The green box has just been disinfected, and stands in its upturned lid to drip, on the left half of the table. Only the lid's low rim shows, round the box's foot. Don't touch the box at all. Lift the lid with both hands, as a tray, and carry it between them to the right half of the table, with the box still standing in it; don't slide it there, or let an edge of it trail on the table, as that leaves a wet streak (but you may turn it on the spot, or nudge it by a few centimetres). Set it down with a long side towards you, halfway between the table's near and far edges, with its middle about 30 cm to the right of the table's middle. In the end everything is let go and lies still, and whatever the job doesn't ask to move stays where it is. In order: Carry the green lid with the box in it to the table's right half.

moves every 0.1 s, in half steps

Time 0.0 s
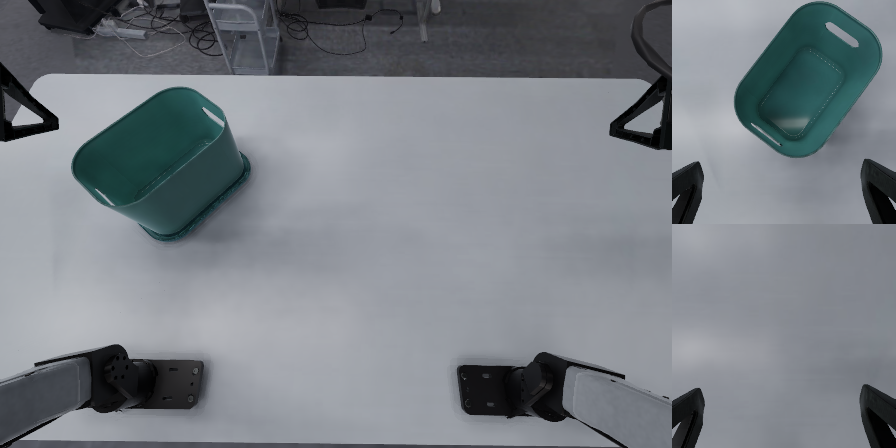C567 R591562304502588548600498501098 L412562309500588547600501496098

R487506504497500504460 L490512499497496495460
R475512509495498505460 L478522497493492491460
R445526519490498513460 L457548492488484482460
R424540526487498518460 L445568490483480473460
R394558534483502524462 L425596488481474463462
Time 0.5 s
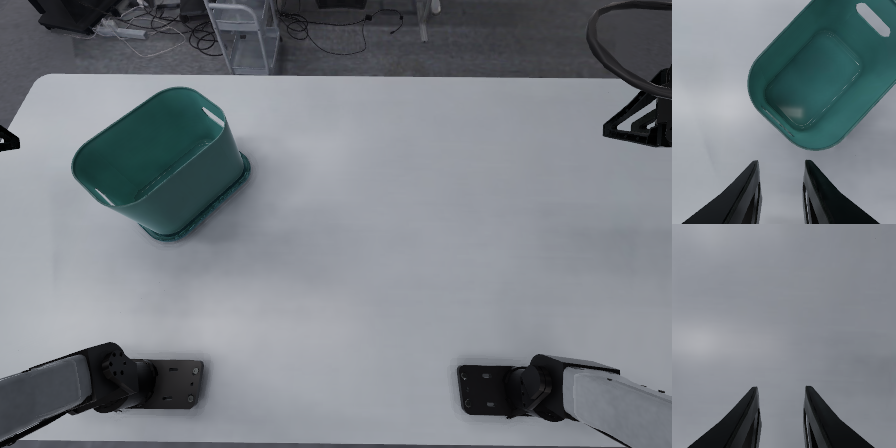C567 R581566307494590544600503506022 L402571306502592539599494510021

R373566541478504529481 L413612488482470455482
R359572541476508531495 L413628490485470447500
R355574540476512531500 L420632495492470442500
R350574536476514531500 L440640508499474437500
R348572531476516531500 L457646520503474434500
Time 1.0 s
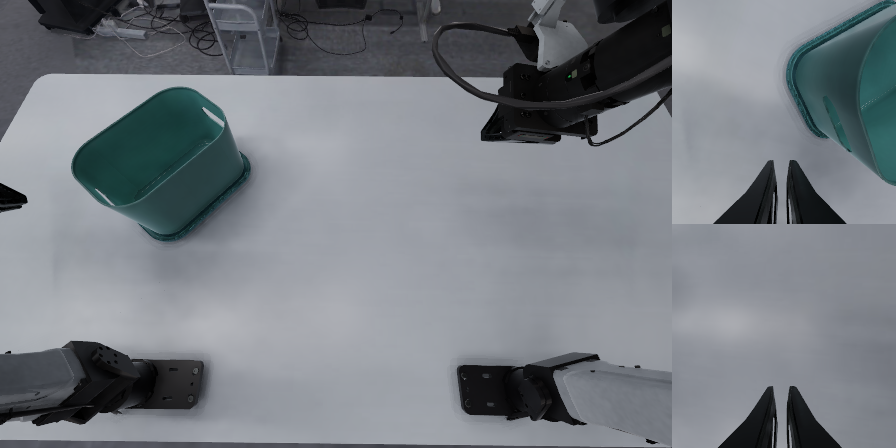C567 R551580317479592532598520507010 L382601303525593528585465539010

R349574529476518529500 L487630533507480438500
R349574525476518529500 L508608542510484445500
R349576524478518527500 L521566541514488458500
R350574522478518527500 L521542537513488465500
R348574519478518527500 L515516526511490477500
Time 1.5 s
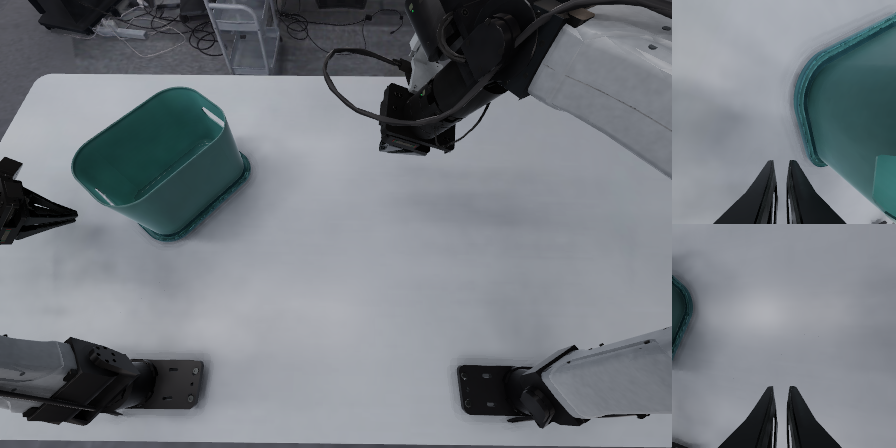C567 R519597323466591523593536498010 L382622308548582531569443545010

R348570521480518528500 L509502519510492485500
R345562527484520530500 L506496513507494491500
R345558527486520530500 L503496510507496493500
R343558525485520532500 L503498508507496495500
R343562523485520532500 L503498508507496495500
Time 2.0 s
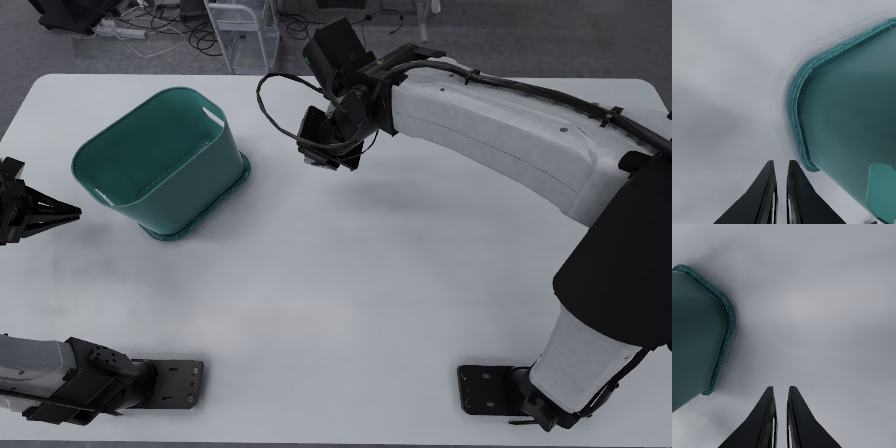C567 R488613329452585520585551487010 L382622309550580534566440545010

R364554518486518528500 L503498506505496495500
R383548512487516524500 L501498504
R414528510491512519500
R434514509494510515500
R459502506496506512500
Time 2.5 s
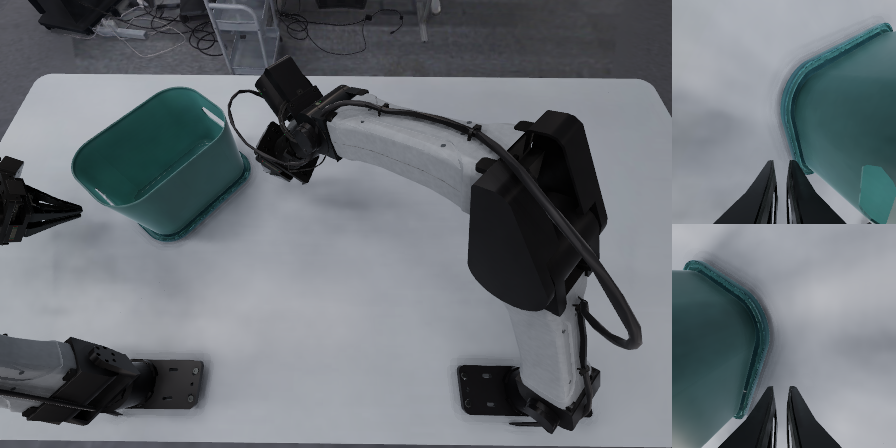C567 R469623331444580519577560478010 L383622310551578536564438545010

R473496506499504508500
R481494503499502506500
R483496504
R483496504
R483496504
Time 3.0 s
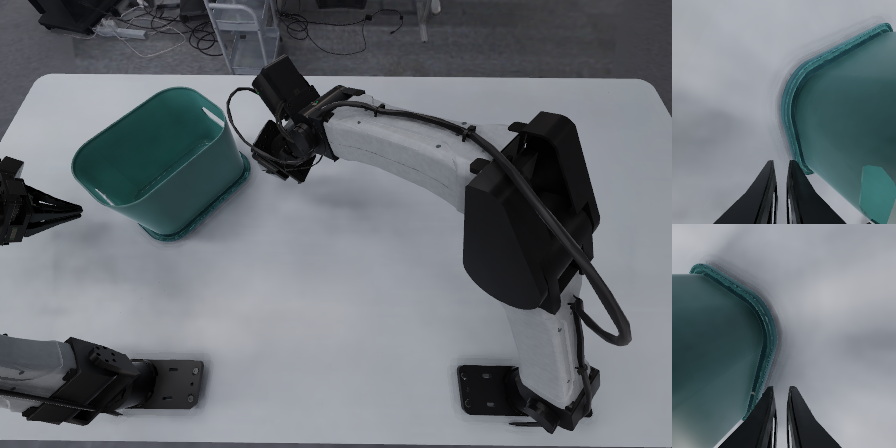C567 R468623331442579520576561476010 L383622310551578536564438545010

R488498500
R492500499
R496500499
hold
hold
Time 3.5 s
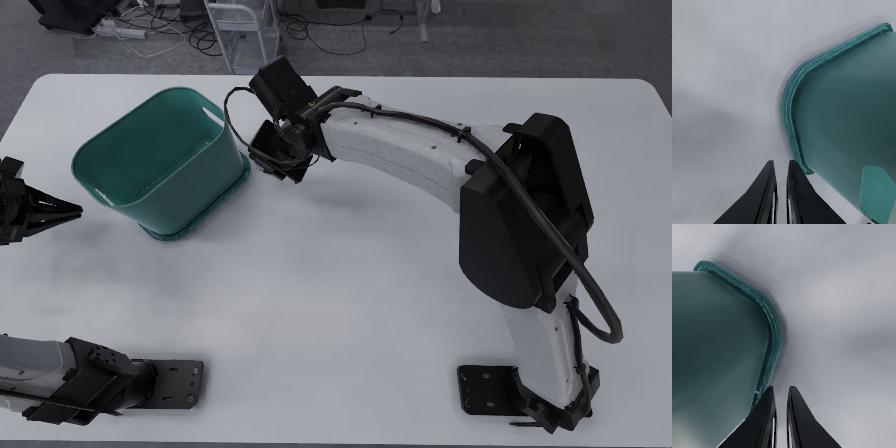C567 R466623331441579520575562476010 L383622310551578536564438545010

hold
R487516506 L509516507
R472534510 L522534517
R479532507 L522528513
R481538503 L531528512496502497500
R481526509 L526524518
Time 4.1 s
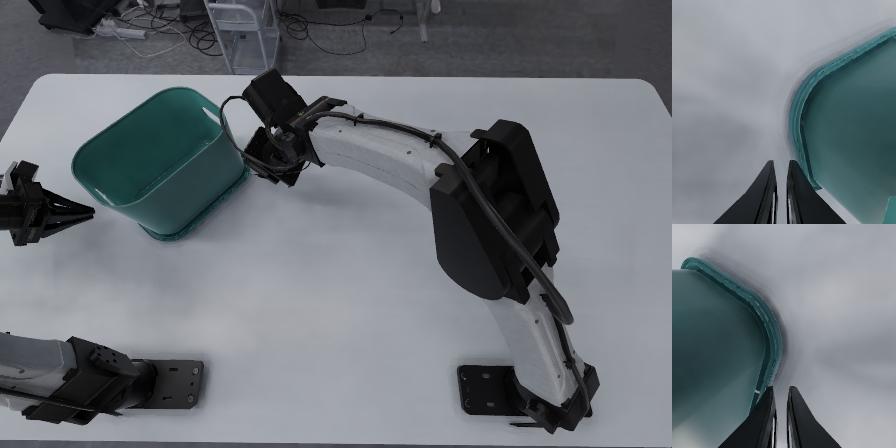C567 R462629332441579519575562476010 L384628312549579537564438545010

R478522513 L530526518
R487518508 L525516511
R491518507 L521514509
R493514509 L517512510
R491514509 L518514513
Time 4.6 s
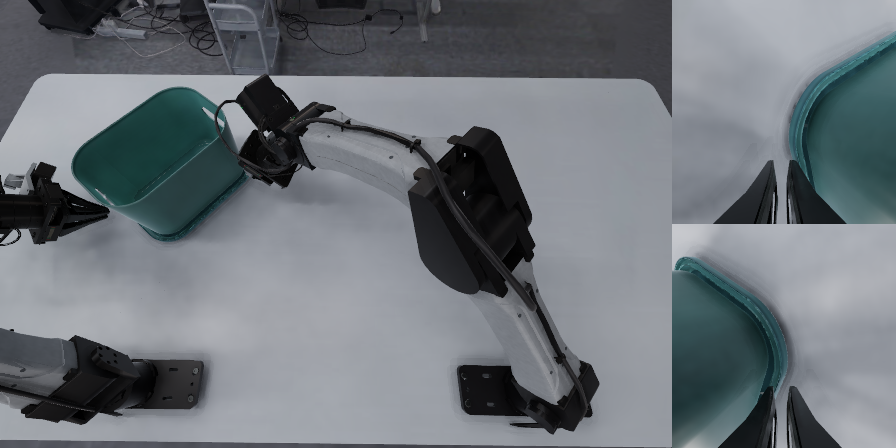C567 R458632334441578519575562477010 L387632314549579537564439546010

R491516507 L521512511
R491516507 L519512511
R493516507 L519510511
R495514507 L519510511
R499510506 L517506508
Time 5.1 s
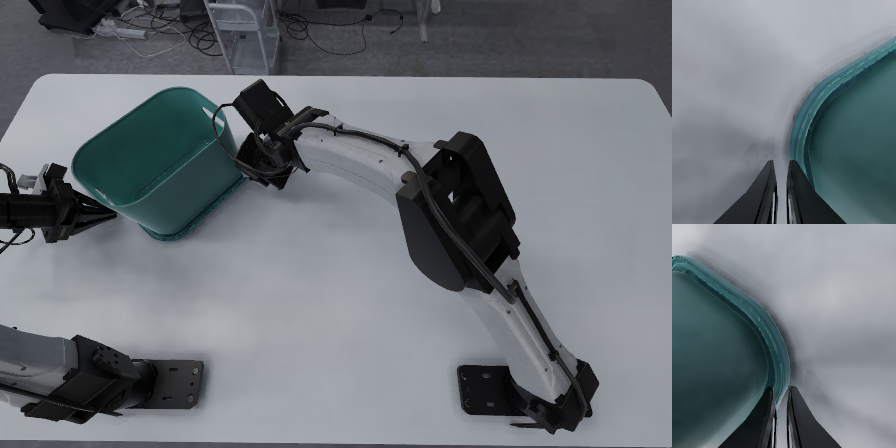C567 R456635334440578518574562477010 L389635316549579536564439546010

R499506504 L513500506
R501502504 L510498503
R502502502 L510498503
R504504503 L510498503
R504504503 L509498505
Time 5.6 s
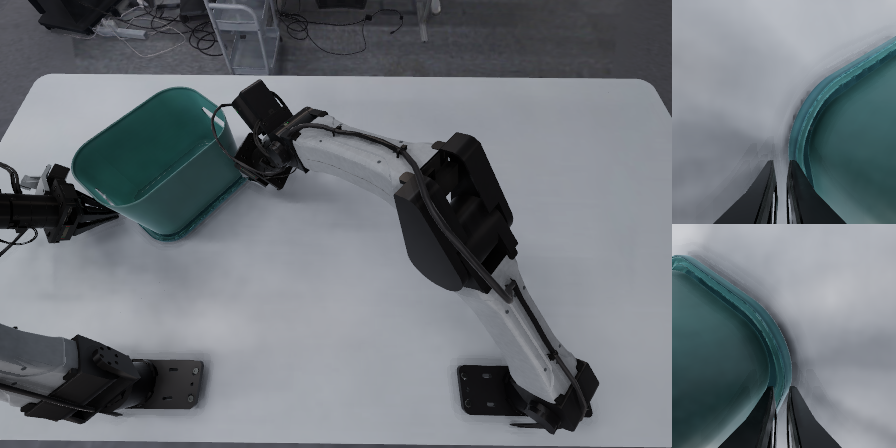C567 R455635334440578518574563477010 L389635316550579536564439546010

R504504503 L507496505
R504504503 L504498503
R504504503 L502498502
R504504501
R502504500
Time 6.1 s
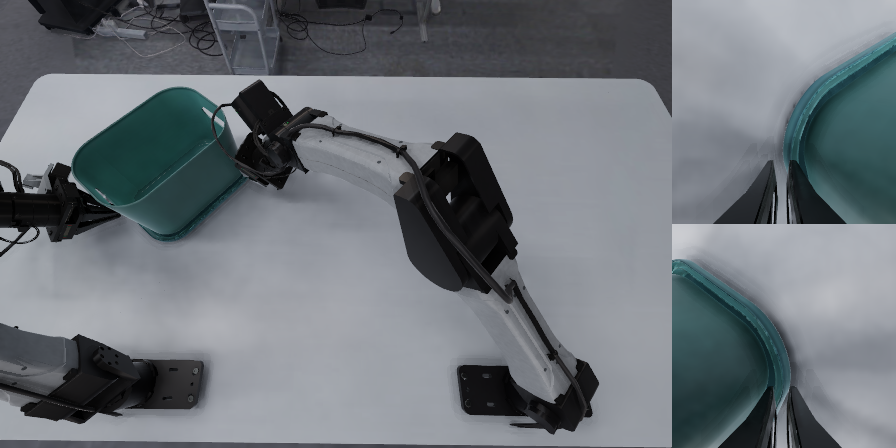C567 R456635335441578520575562477010 L390635316550579536564438546010

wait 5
R498506500 L504502503500502500500
R496510501 L507506505
R494512503 L509508507
R492510503 L508512503
R492506503 L506518499
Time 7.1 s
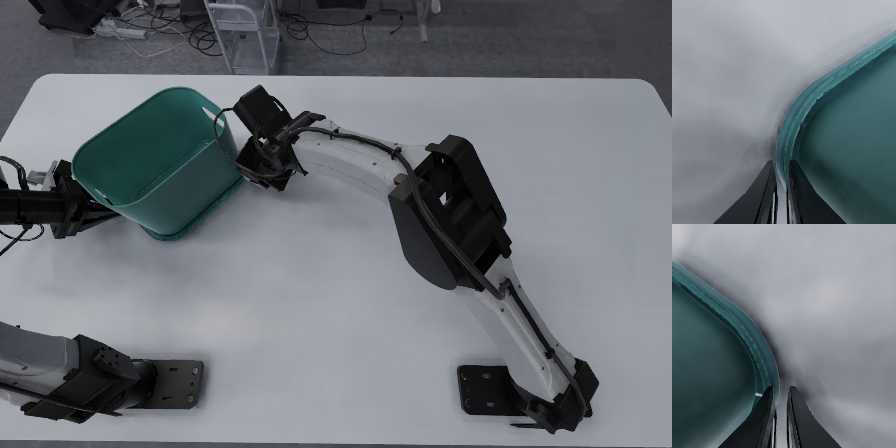C567 R456638335442579519575561476010 L391635318550579536565438544010

R494508503 L505520497
R496506501 L503516494
R498504502 L503510494
R498504500 L503508494
R498504500 L503508496
R498504502 L501508496
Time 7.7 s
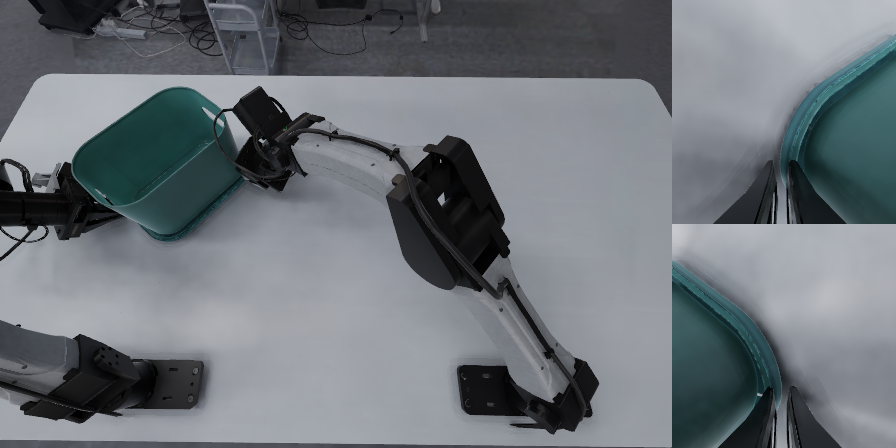C567 R455638335441579519575562476010 L392637318551578536565438544010

L501506496
L501506496
L499506496
L499506496
L499504496
L499504496
L499504496
L499504496
L499504496
L499504496
L499504496
L499504496
L499504496
L500502498
R498504500 L504506501
R494508501 L506510503
R494510503 L508510503
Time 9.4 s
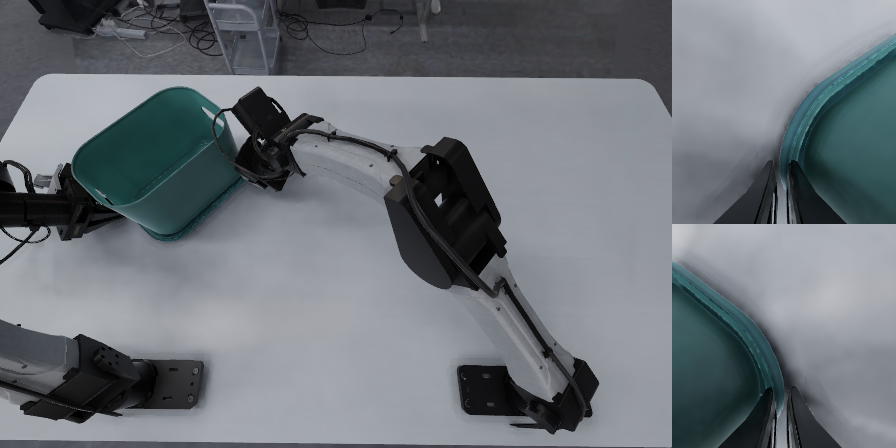C567 R454639336441578520574562477010 L392637318551578537564437544010

R492510501 L510512503
R494510497 L508512503
R497510494 L508510501
R497512490498498500495 L508510501498504502495
R497512490498498500495 L508510501498504502495
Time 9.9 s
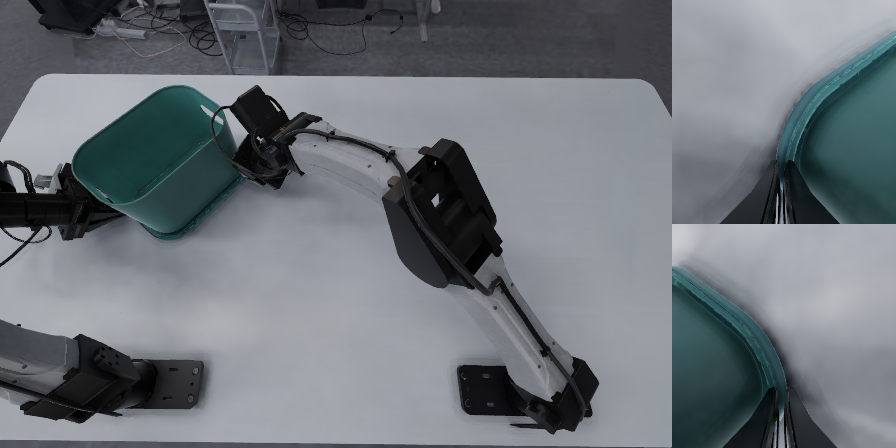C567 R454638337441578522574563477007 L392637318552577538562436545006

R500512488496498499495 L506512501495504503495
R499512490496498499495 L504514499495504503495
R499512490498498500495 L504514501495504503495
R499512490498498500506 L504514501495504503506
R499512490 L504514499495504503500
R499512490 L504512501495504503500
R499512490 L504512501495504503500
R499512490 L504512501497504504500
R499512490 L504514501495504503500
R499512490 L506514499495504503500
R499512490 L504514499495504503500
R499512490 L504512499495504503500
R499512490 L504512501495504503500
R499512490 L504512501495504505500
R499512490 L504512501497504504500
R499512490 L504514501495504503500
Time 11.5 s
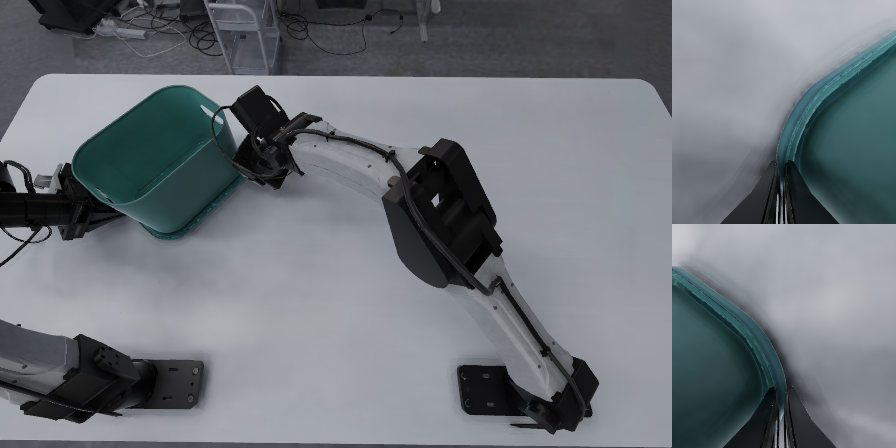C567 R454639337441578522574563477007 L392637318552577538562436545006

R497502494498500500490 L504504501498502502490
R494494499500500500494 L504494501500500500494
R494486499 L506488501
R494480499 L506482501
R494470497 L504472501
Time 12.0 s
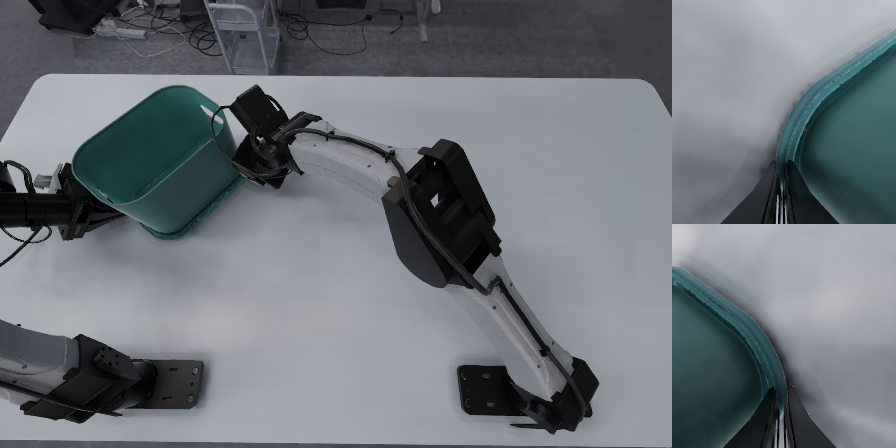C567 R454638337441578521574563476007 L393637318552577538562436545006

R494460499 L504460503
R494448499 L503450505
R492440501 L501442508
R491434505505500505494 L498434516508500503495
R491426507507500507494 L495428520510500503495
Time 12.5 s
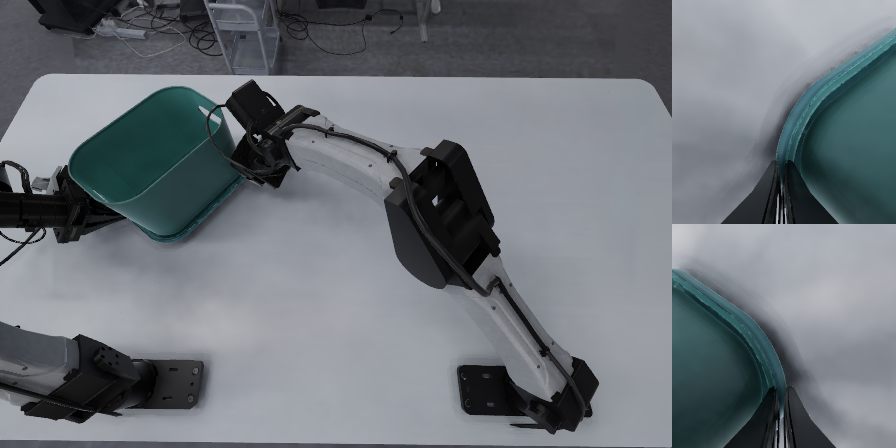C567 R454637336443580519576560475007 L393635315552579533562438549006

R491430509507502507494 L494432525514500504495
R490434511509502509494 L494438529516502504495
R490434515509502509495 L495442534518502502495
R490436513509500509495 L495444534520502503495
R490436515509500509495 L495446534520500503495
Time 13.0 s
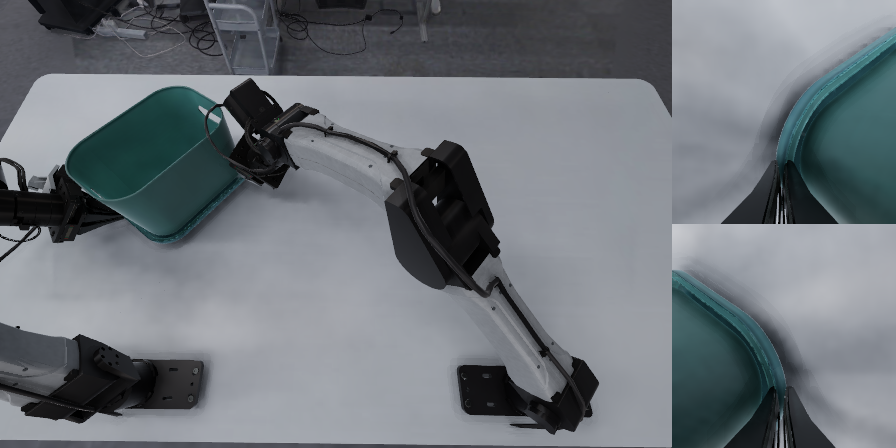C567 R454636335444581518577559475007 L393634314552580531562440550006

R490436515509500509495 L495446534520500503495
R490440515511500510495 L495448534520500503495
R494450511509500507495 L498460528516500500495
R497460506505500505495 L503474519513500496495
R500464502503500505495 L506482515509500495495
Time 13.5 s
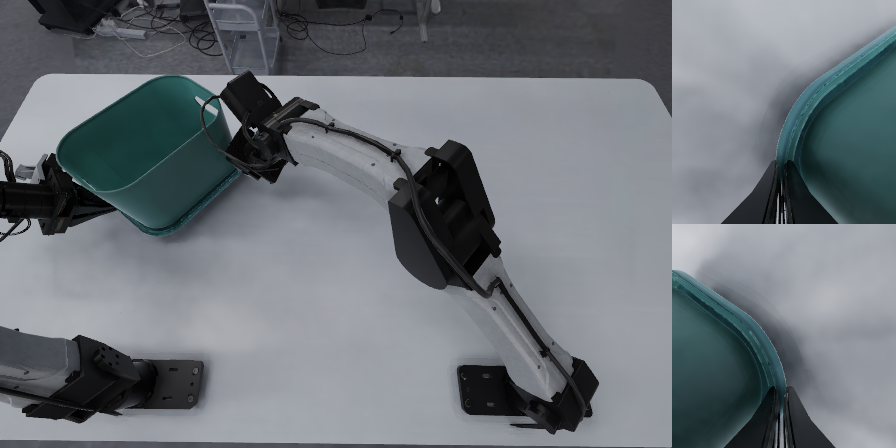C567 R453632337443579521575561476007 L392629317550580534564440547005

R498468502 L505486511509500495495
R498474500 L505490509507500495495
R496482497 L503496505
R495488495
R493494493
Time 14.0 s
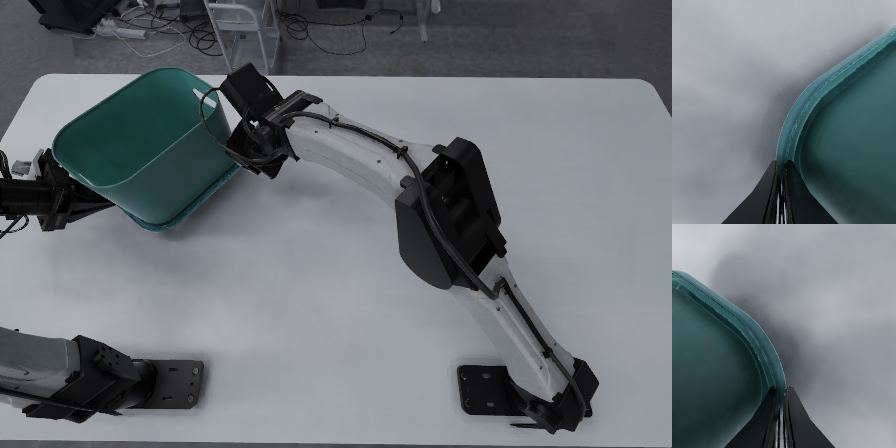C567 R454629338442578523575562476006 L393627318551578537563437545005

R493496491
R493496491 L500504498
R493498491
R493498491 L502504498
R493498491 L500504498
R493498491 L500504498
R493498491 L500504498
R493500491 L502504498
R495500493 L500504498
R495500493 L500504498
R495500493 L500504498
R495500493 L502504498
R495500493 L502504498
R495500493 L502504498
R495500493 L502504498
R497500494 L502504498
R495500493 L502504498
R497502495 L502504498
R497500495 L502504498
R497500495 L502504498
R497500495 L502504498
R497502495 L502504498
R497500495 L502504498
R497502495 L502504498
R497502495 L502504498
R501502494 L504504499
R503502494 L508504497
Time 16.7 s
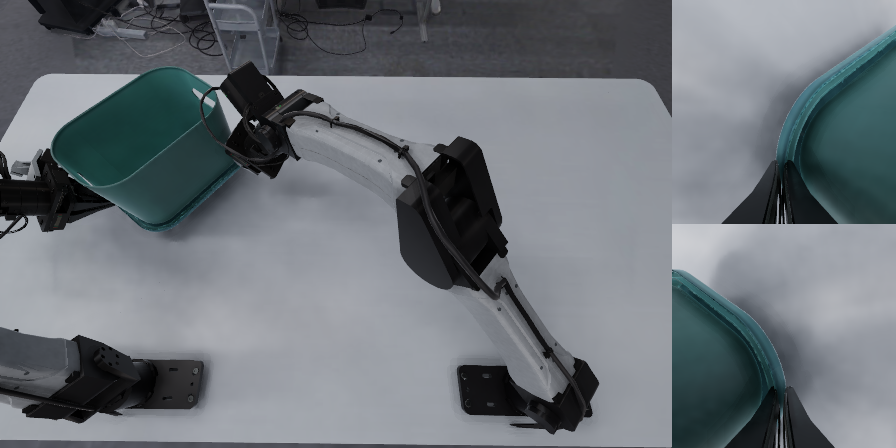C567 R454629338442578522574562476006 L393627318551577537563437545005

R511500493 L514502498498502500495
R517498494502502500495 L518500500
R527494492502504500495 L530496504500506500496
R536494491502506500495 L538494503500506500496
R542492492504506501495 L544492504502506500496
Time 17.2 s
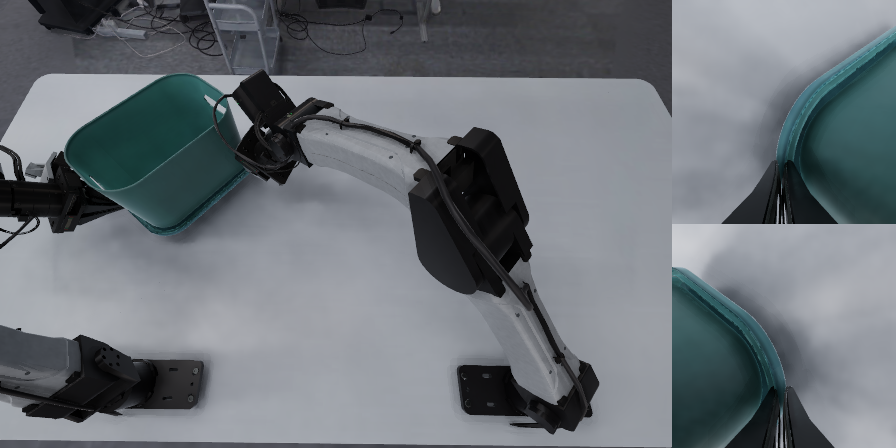C567 R459631335442579522574562473006 L397629318553578534564437544005

R544490492504508501495 L546488504502506500495
R547486492506508501495 L550482505504506501495
R551482493506510501495 L553478507504506503496
R556484492506510501495 L558478506504508501495
R558486492506510501495 L560478504504508501496
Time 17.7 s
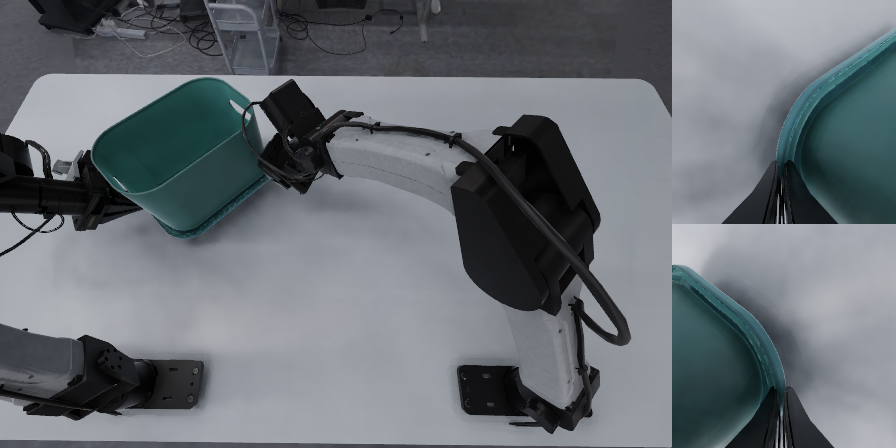C567 R470630331444579525572562468006 L407630318555578531567437540005

R560490490506512501495 L564480505504508501496
R564490491506512501495 L568480503504508501496
R568490489506514501495 L572480504502508500496
R570492488504514501495 L576480505502510500496
R574494488504514501495 L580482505502510500496
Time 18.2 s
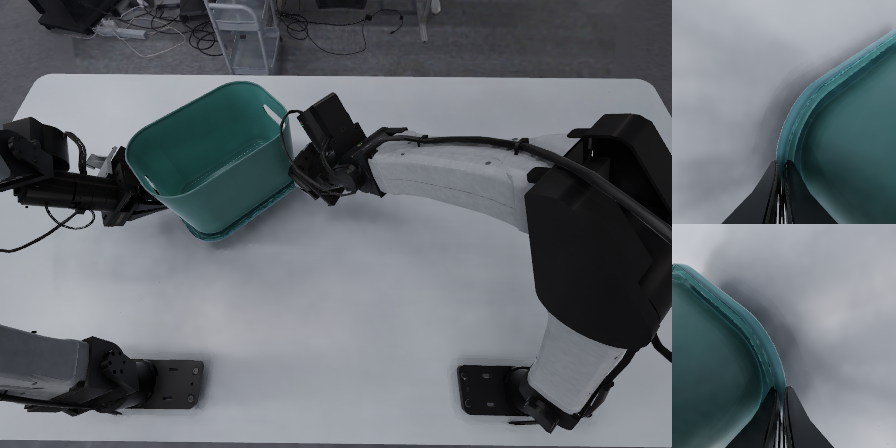C567 R485630326446579530569561462006 L421629319557578526570437534005

R578494489504514501495 L582482503502510500496
R551494495506510501495 L556482502
R549494495506510501495 L556480502502506500496
R557496494506510501496 L566482505504508501496
R555496498504510501496 L562482505504506501496
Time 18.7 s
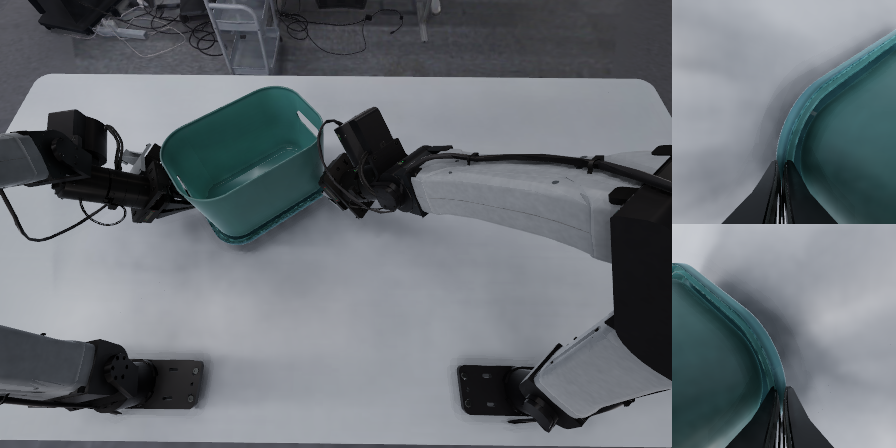C567 R499630321449579534566561457006 L434630319559578521572437528005

R557496496506510501496 L566480505504506501496
R561496494506512501496 L570478504504508501496
R561496494506510501496 L568480503502508498496
R563496497506510501496 L572480506504508499496
R569498495506512501496 L578480507504508499496
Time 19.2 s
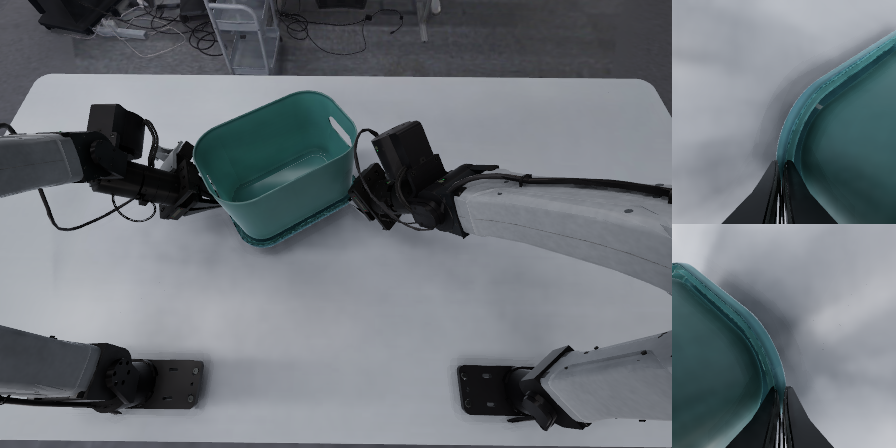C567 R512629316452579538563561452006 L448629319561578517574437522005

R565498497506512501496 L574480506504508499496
R567498495506512501496 L576480506502508498496
R571500498504512501496 L581482509502510498496
R566498501504512499496 L577480513502508498496
R572496502506512499496 L582480517504510499496
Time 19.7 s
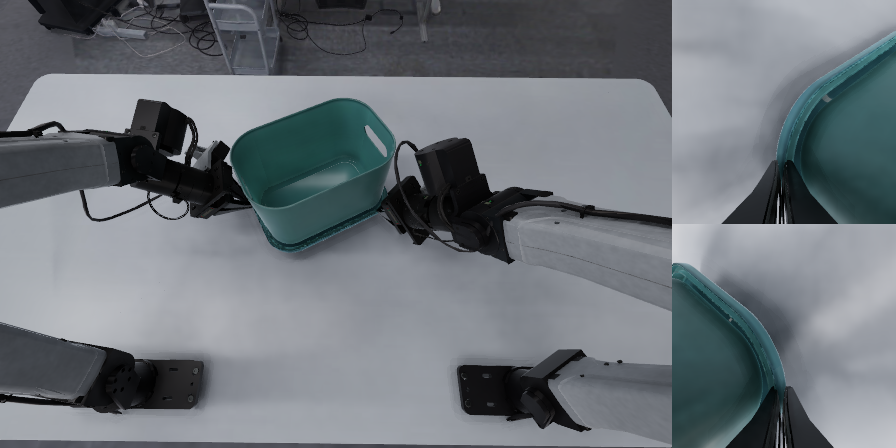C567 R525630310454579541559561447006 L461629318561578512576438517005

R579496501506514499496 L590480519505512497496
R572498502506514499496 L584480518505510497496
R575498500506514499496 L586480518505510497496
R579498499504514499496 L593478517504512499496
R575498500505514497496 L588478518506512499496
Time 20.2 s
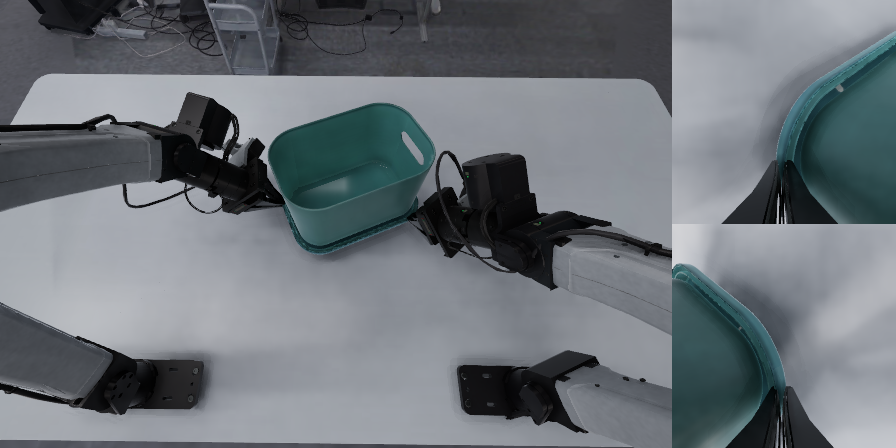C567 R540629306458579545554562443006 L477629319562578506577437511005

R577500501505514497496 L588478518506512499496
R581502497505514497496 L595480517506512497496
R575502496505512497496 L589482514506510497496
R577502495503512496496 L591480513506512497496
R582502493502514498496 L597478513506512499496
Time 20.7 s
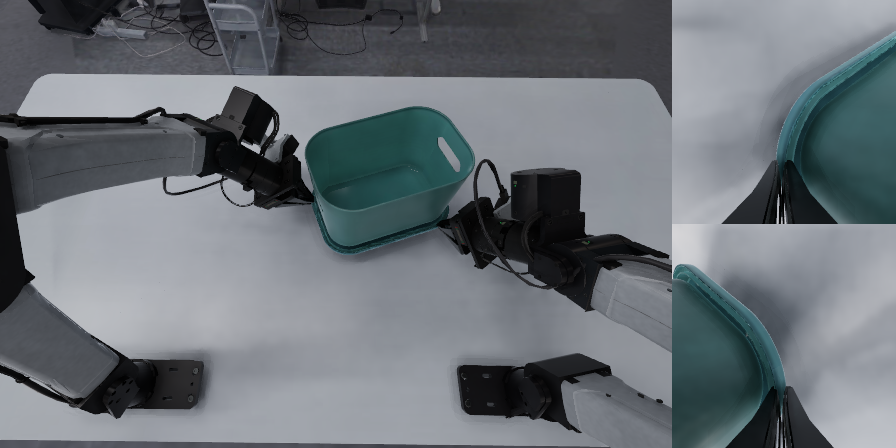C567 R553629302462578550549562439005 L492629320563577502577437505005

R571504496502512498496 L585480514506510499496
R572506492500512498496 L585480510506510499496
R576508488498512498496 L592482507504512499496
R562508490498510498496 L578482507504510499496
R562510490498510498496 L578482507504510501496
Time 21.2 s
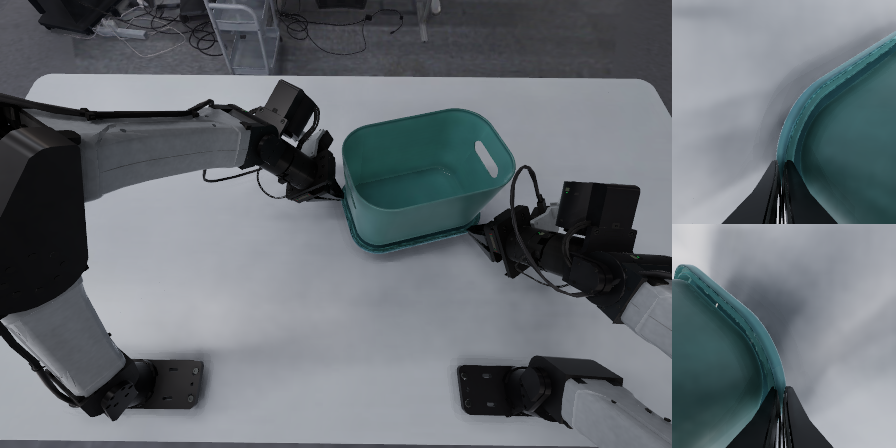C567 R566628299466577553544563436005 L505629322564577497577436499005

R569510485498512500496 L584482504504512501496
R583512481498514498496 L600482504506514499496
R584512477498512498496 L603484500506514499496
R580514477496512497496 L599484500504514501496
R578514476496512497496 L597484499504512499496
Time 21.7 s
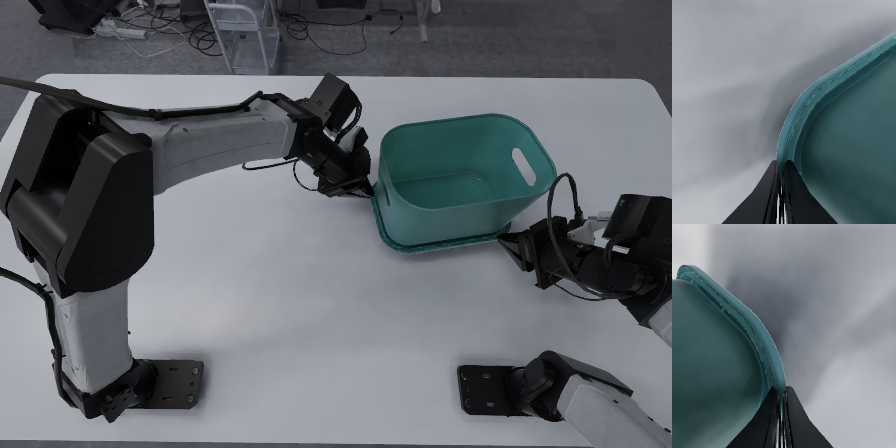C567 R579628295471577557538564433005 L521629323563577492577436493005

R575512480496510497496 L593482499506512499496
R571510480496510499496 L589482498506512499496
R569508483496508499496 L585480498506510499496
R566506487496508497496 L583478499506510497496
R562510486496506499496 L577482499506508497496
